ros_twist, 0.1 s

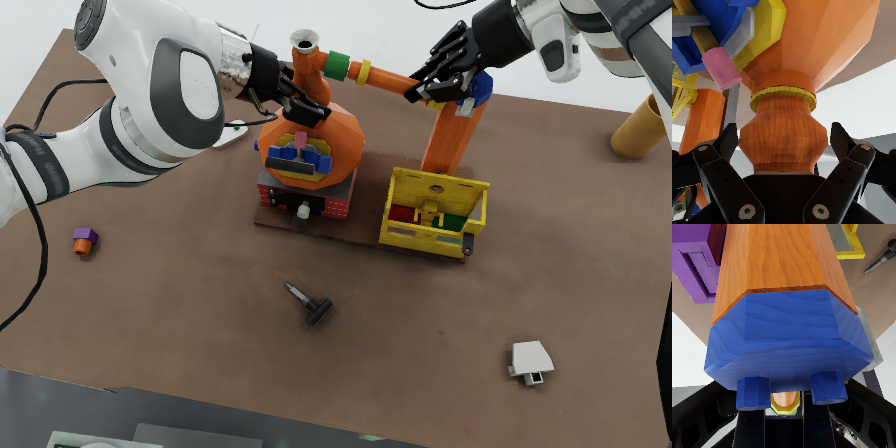R 616 -26 300, -5 66 -75, -100 1 7, 26. L 626 129 240, 48 -51 -71, 73 68 1, 87. Camera 140 4 763, 45 8 -89, 19 -98 1

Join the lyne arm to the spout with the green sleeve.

right_twist: {linear: {x: 0.000, y: 0.000, z: 0.000}, angular: {x: 0.00, y: 0.00, z: 0.00}}
right_gripper: {position: 0.000}
left_twist: {linear: {x: -0.047, y: 0.044, z: 0.067}, angular: {x: 0.00, y: 0.00, z: 0.00}}
left_gripper: {position: 0.088}
